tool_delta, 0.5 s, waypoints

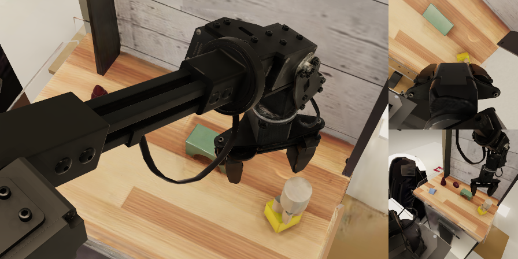R 68 490 263, 1 100 -3, 98 0 21, 52. Camera 601, 0 85 52, 100 0 0

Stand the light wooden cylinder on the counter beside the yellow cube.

R481532508500504486500
